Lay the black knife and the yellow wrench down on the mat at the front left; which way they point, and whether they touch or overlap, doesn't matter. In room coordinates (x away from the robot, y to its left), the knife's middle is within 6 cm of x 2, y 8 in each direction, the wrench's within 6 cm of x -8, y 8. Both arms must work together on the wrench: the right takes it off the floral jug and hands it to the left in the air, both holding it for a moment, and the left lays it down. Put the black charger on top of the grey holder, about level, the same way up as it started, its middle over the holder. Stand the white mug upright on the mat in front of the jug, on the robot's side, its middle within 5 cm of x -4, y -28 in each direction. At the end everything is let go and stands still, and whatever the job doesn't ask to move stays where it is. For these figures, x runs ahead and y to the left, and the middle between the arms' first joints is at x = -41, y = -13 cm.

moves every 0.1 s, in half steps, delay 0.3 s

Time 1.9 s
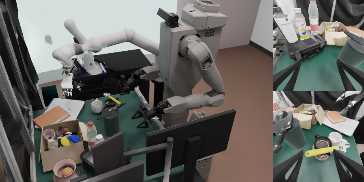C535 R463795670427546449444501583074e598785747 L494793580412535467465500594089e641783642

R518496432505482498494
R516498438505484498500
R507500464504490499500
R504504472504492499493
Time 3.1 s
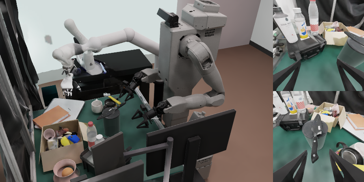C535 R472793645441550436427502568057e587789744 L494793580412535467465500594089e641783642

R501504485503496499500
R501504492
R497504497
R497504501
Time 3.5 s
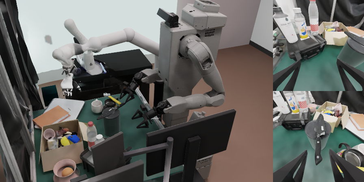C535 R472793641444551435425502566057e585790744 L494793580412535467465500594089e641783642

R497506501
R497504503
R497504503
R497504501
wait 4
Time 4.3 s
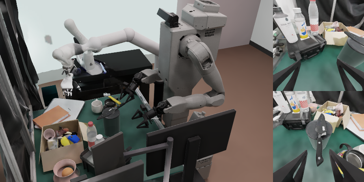C535 R472793641444551435425502566057e584790743 L494793580412535467465500594089e641783642

R493516495504500499500
R486532493508500496500
R480540486506502496494
R476536483503502497494
R479528482
R483518481
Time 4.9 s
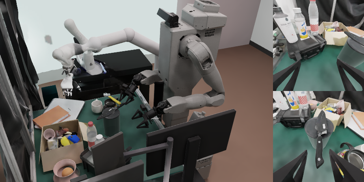C535 R470799640445555437425500566055e582790742 L494793580412535467465500594089e641783642

R490506488499500502460
R496500494499500502460
R499496497499500502462
R499496497500500500479
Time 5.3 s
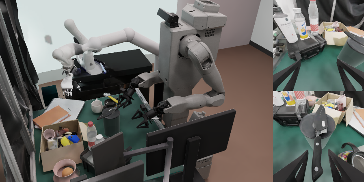C535 R467804638445556438425500566038e580791740 L494793580412535467465500594089e641783642

R499496497498500499479
R499496497497500501479
R501482498
R506468496497500503490
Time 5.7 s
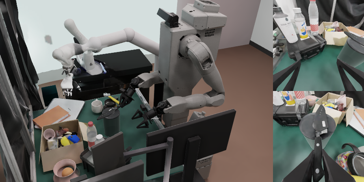C535 R467804638445557438425500566021e579791740 L494793580412535467465500594089e641783642

R511448493495500502490
R513428488493500506490
R510448491e511500483
R504476495e509500486
R501496498
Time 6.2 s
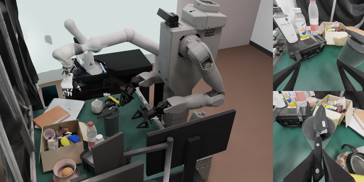C535 R469797637445555437425500566021e580791739 L494793580412535467465500594089e641783642

hold
hold
hold
hold
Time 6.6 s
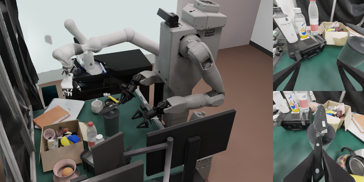C535 R469793635444553436425500566021e580791738 L494793580412535467465500594089e641783642

R517500487501490498490
R534502472501480498490
R545508465501474498490
R549510458502470501490
R547520460502472501490
R544528461502474501490
R538542467500478500490
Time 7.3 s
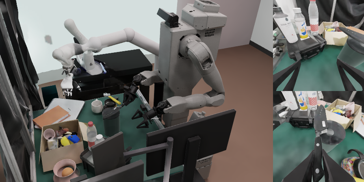C535 R478795629456555429415501553021e577791742 L494793580412535467465500594089e641783642

R535550468500482500490
R529560474502488501490e504500499
R523566479502492501490
R519568483500494500490
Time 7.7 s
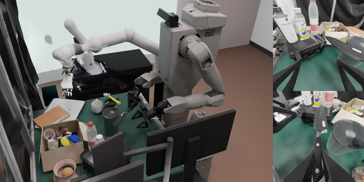C535 R488804621469556423407501538021e573792746 L494793580412535467465500594089e641783642

R519568483
R521570484
R518572485501498498490
R519570483
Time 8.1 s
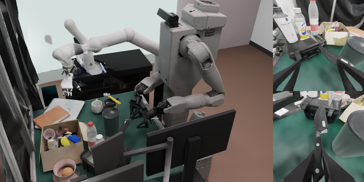C535 R491816619472556422406501534021e573791746 L494793580412535467465500594089e641783642

R517570483
R517568483500498500490
R511540487e492502497 Le500500500
R510540489
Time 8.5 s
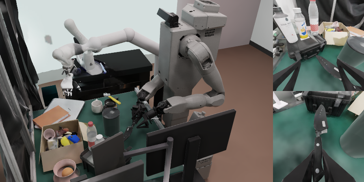C535 R494830616473557422406501533021e575791745 L494793580412535467465500594089e641783642

R500540489
R500532494e482502502 Le500500500
R503538497500498500490
R500526494
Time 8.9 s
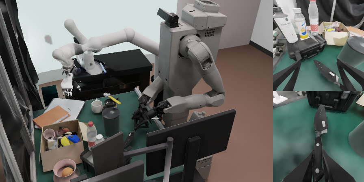C535 R497839614474556421405501532021e574792744 L494793580412535467465500594089e641783642

R494528498
R496518501500500500525
R499504497500500500525
R497498497500502500523
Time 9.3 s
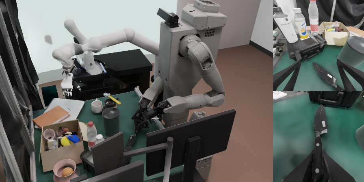C535 R499847613476557421405501530022e572792744 L494793580412535467465500594089e641783642

R498500499500502500505
hold
hold
hold
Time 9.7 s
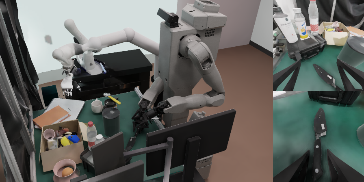C535 R498847613475556421405501531045e572792743 L494793580412535467465500594089e641783642

R501482504
R502462507
R502434518
R502422529497500501500
R495424549492500504500
R491430560488500504500
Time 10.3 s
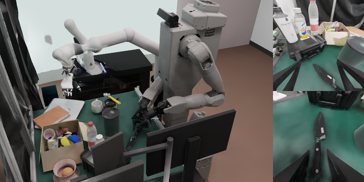C535 R498837614474555421405501531045e573791747 L494793580412535467465500594089e641783642

R495464543493498502500
R504492518
R503504503
R506500496
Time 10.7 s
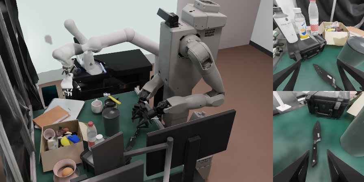C535 R495825623473550418405501532045e575790753 L494793580412535467465500594089e641783642

hold
hold
hold
R501498498498500499500e503500499
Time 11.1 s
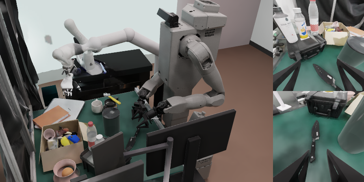C535 R496826623473550418405501531045e575789755 L494793580412535467465500594089e641783642

R503494497493502495500e506500500
R508490495487504489500e511498500
R512486496481506482500e517498500
R516482497476508478500e525496501
R511478500471510474500e530494500
R508472501465512472500e532494499
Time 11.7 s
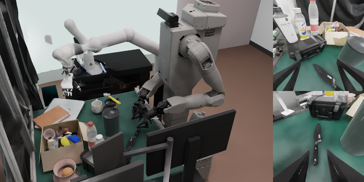C535 R498823621476545414406511532045e576789755 L494793580412535467465500594089e641783642

R504466506462516469500e537494499
R500464513461520467500e540492500
R492462521457524465500e542490501
R481462529456528465500e543490499
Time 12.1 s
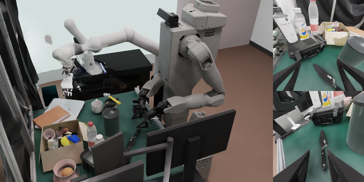C535 R499816621475527407413537534045e582788754 L494793580412535467465500594089e641783642

R470466540456530465500e543488499
R466472553457534465500e545486499
R460480562457536465500e545486499
R459490572460538464500e545484499
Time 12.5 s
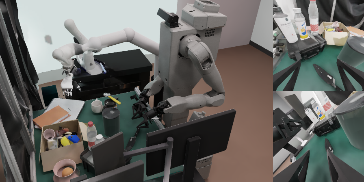C535 R494807627459503409436571531045e590786754 L494793580412535467465500594089e641783642

R458500580462540465500e543484499
R460508585466540466500e543484499
R466518588469540469500e541484498
R470524587472538471500e537484499
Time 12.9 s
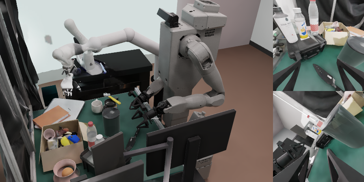C535 R485804640438492422461589522045e597784754 L494793580412535467465500594089e641783642

R476528583476536472500e532486499
R483532577479532475500e530486500
R488530568484528479500e526488499
R492526557487522483500e522490499
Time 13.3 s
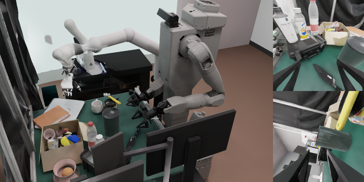C535 R477808659416494446488599508045e604781753 L494793580412535467465500594089e641783642

R497522544490516488500e517492500
R499514525494510493500e510494502
R500506511e504498501
R501502504
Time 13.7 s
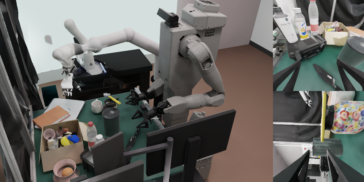C535 R476812668409499458499600500045e607779753 L494793580412535467465500594089e641783642

hold
hold
hold
hold
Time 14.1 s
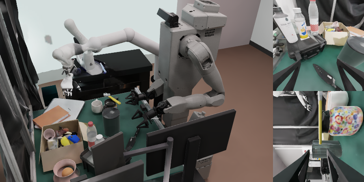C535 R476813670408499460500600499045e608779752 L494793580412535467465500594089e641783642

R484504496503504499500
R466506489503508499500
R451508482500512500500
R441498476499512502500
R444500477499510502500 Le509500482
R447498481499506502500 Le509500480
R456500486
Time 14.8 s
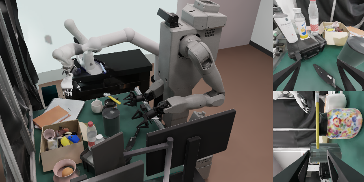C535 R469815667406501466501600500045e604782747 L494793580412535467465500594089e641783641

R461498490
R478498496502502501460
R490500498502500501460
R498500499500500500468e493502506
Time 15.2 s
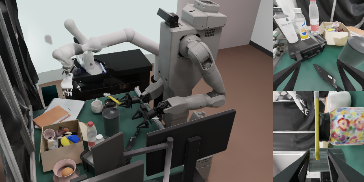C535 R460815664405500469500600499045e599785741 L494793579412535467465500594089e642783640

R501500498500500500489
R499500502500500500491
R496500505502500501491
R499500502500500500491
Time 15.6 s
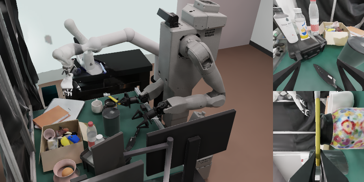C535 R459815664405500470500600499010e597786741 L494793580412535467465500594089e642783640

R506474500 L491494520501506498500
R511450500 L481488540501514498500
R517430494503496503491 L475482551501518498500
R522416480505492510491 L474478542499516497500
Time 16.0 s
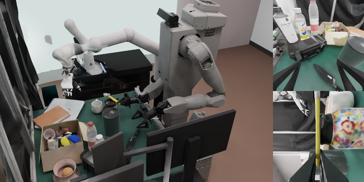C535 R459815664405501469501600500010e598786742 L494793581412536468466500594089e642783639

R519424477505490510491 L478482532499512497500
R514436467509484516491 L475480540499514497493
R520448452513478522491 L473480550499518497493
R519462441516472525491 L469476557499520497494
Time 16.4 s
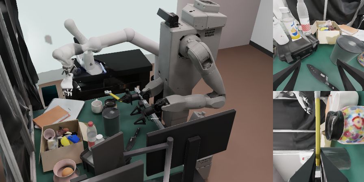C535 R463804662406502467501600503010e599785746 L489791590410538478476499597089e641784636

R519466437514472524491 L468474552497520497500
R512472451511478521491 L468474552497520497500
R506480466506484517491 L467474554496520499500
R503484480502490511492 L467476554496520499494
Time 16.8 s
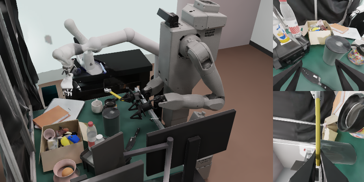C535 R467799652412495452488598513010e595785750 L484788602409541490489498599080e638786631

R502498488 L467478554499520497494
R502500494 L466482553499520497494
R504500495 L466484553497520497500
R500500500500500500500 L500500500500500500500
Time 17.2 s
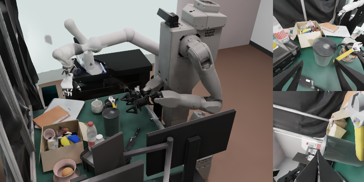C535 R467795648416489447478597514000e591786752 L478784614410543504503499600073e632788626

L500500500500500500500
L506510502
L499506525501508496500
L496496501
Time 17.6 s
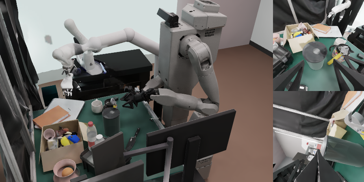C535 R467795648416489447478597514000e591786752 L476782617410543506507500600071e627789622

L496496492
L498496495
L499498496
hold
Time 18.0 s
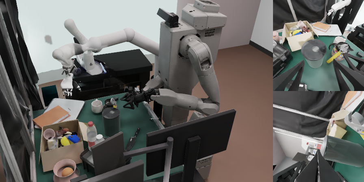C535 R467795648416489447478597514000e591786752 L475783622411544512512498599071e628789622

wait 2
R498498499502498501500e500500500
R494490500506494507500e498500499
R489480500514486514500e498502499
R482474508520482520500e496502499
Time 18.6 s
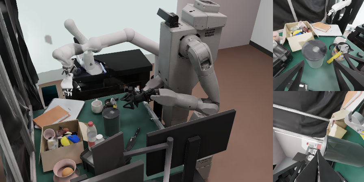C535 R468795648417489446478597514000e591786752 L475783621411544512512498599071e628789622

R478472513526478522500e494502498
R480480514533474521500e495502496
R481492523542474520500e495502496
R478506537548478515500e495502496
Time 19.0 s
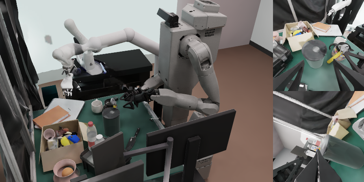C535 R465792649426488433464590524000e590787752 L475783621411544511512498599071e628789622

R478518547550480510500e495502496
R481528559549484505500e497502497
R482534568549488501500e497502497
R483534570544492497500e496502499
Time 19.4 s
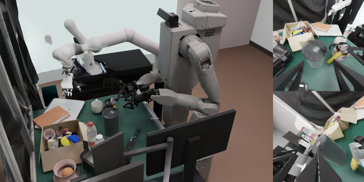C535 R461794655440506420449574544000e589787752 L475783621411544511512498599071e628789622

R487530565536496494500e496502499
R489520553527498495500e499500497
R495510532516498497500e499500497
R498502510e501500498
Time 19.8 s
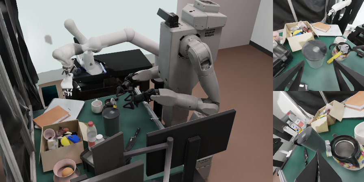C535 R458802670446533423446557562000e588787752 L475783621411544511512498599071e628789622

hold
R498496499
R498496499
R498496499
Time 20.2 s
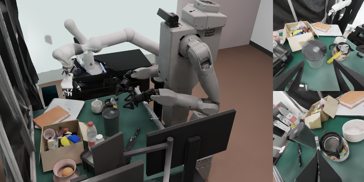C535 R457804675447539425446553566000e588787752 L475783621411544511512498599071e628789622

hold
R498500493502500501532
R498502489504500501532
R494506481506498500525
R490508475508496501506e471506509
R484508475506498500500e464506510
R483512477506498500500
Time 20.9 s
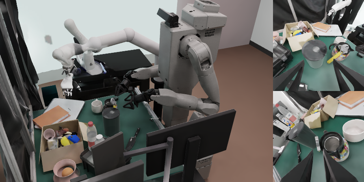C535 R457804673447541425446552566030e587788752 L475783621411544511512498599071e628789622

R482514480
R480514480
R480516480
R481518476e471504502
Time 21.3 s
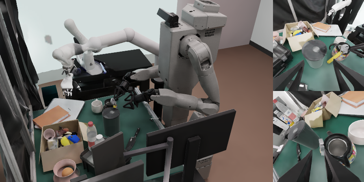C535 R455805667448543426445549567031e582789751 L475783621411544511512498599071e628789622

R482512479e473504505
R485510484
R487504495501500503469
R491502501499500502469
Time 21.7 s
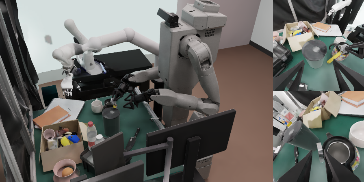C535 R452809662449544426445550567031e578790750 L475783621411544511512498599071e628789622

R497500503499500502482
R497502503
R497502503
R497502503
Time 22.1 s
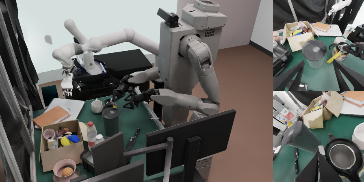C535 R451809661449543426444549567000e576790750 L475783621411544511512498599071e628789622

R507482505
R515462506
R529446498488498491500 L502500507499510502500
R540444489478496485500 L505500515497520501500
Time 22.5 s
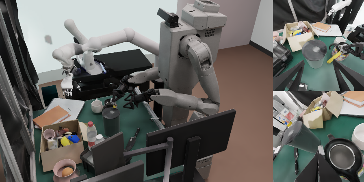C535 R451809661448543426444549567000e577790750 L475783621411544511512498599071e628789621

R539464480473494480500e516496502 L509504522496530501495
R539480474472492477500e508496507 L510504525496536501495
R535488474472490477500 L511510528495540502493e496480388
R529492479475492476500 L511516523495540502500e492476388
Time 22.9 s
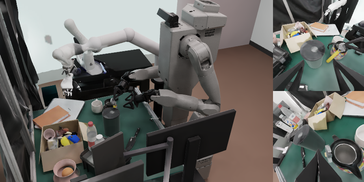C535 R456798660453537420448561559000e579790749 L476783623413544520523500597069e629788614

R527496478475492474500e498500506 L512522526495544502495
R531494473474490471500e490498516 L511522523493542502500
R527498478479488475500 L508524520493536502495
R517500489486492480500 L508522518497532501500
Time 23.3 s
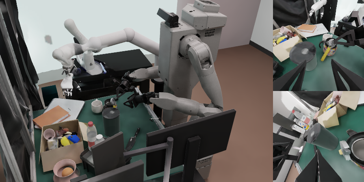C535 R464795654466526410458582539000e580790749 L479785631423543546553503585060e627784594

R513494488488494485500e483498524 L506520513497526501500
R511494487491496490500e474494542 L505516510497518501500
R506500496498496495500 L503514510499516502500
R498504506499498496500 L503514510499514502500
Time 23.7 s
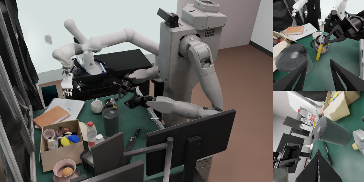C535 R467794652473520406468590529000e579789751 L481789634433543560568506573056e624781584

R500498500e472492543 L504516508498514499500
R505496493495498496500e465488555 L504514508500514500500
R505502498e461486560 L502512507499512502500
R495504509 L499508502
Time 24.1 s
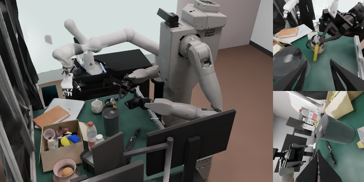C535 R468794651475518405471592525000e575788757 L482791637439543566575507565056e621780580

R493500506 L501504503
hold
hold
hold
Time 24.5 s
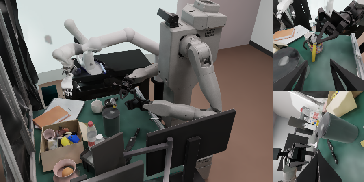C535 R468794651476519405470592526000e571787764 L482792637442543569579508561056e620779578

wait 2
R500500500e499500497
R496500505504500506500e503502492
R490500509509502512500e509504486
R488502510511502517500e517506476
R482502519511504521500e524506470
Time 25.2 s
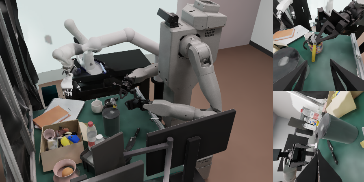C535 R468795651476519405470592526000e572787763 L482792637442543569579508561056e620779578

R481504523514506524500e529506466
R484508526519506524500e535506464
R485510531523506523500e535504462
R482512536523508523500e536504460
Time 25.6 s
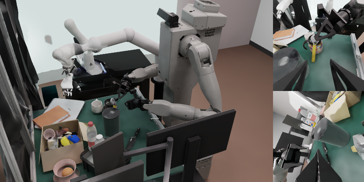C535 R464795654470524408457583536000e574788758 L482792638442543569579508561056e620779578

R483516541524508522500e536502460
R487520542525508518500e535502462
R489520543525508513500e533500463
R492518540521506512500e529500468
